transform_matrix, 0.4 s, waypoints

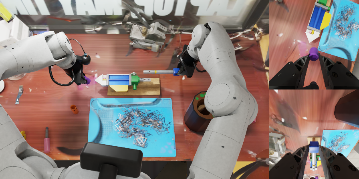R 553 -160 158, -6 26 -96, -98 -18 1, 26. L 451 242 144, 3 -22 -97, -87 -48 8, 28. Camera 0 -62 1121, 41 7 -91, 17 -98 0
right matrix: 0.173 -0.983 -0.057 0.553 -0.948 -0.182 0.260 -0.160 -0.266 0.009 -0.964 0.158; gripper: 0.026
left matrix: 0.488 -0.872 0.033 0.451 -0.848 -0.483 -0.221 0.242 0.208 0.080 -0.975 0.144; gripper: 0.028

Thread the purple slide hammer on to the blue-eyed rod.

right matrix: 0.172 -0.984 -0.056 0.553 -0.950 -0.180 0.253 -0.159 -0.259 0.010 -0.966 0.158; gripper: 0.000
left matrix: 0.480 -0.877 0.009 0.464 -0.809 -0.446 -0.382 0.194 0.339 0.176 -0.924 0.138; gripper: 0.000
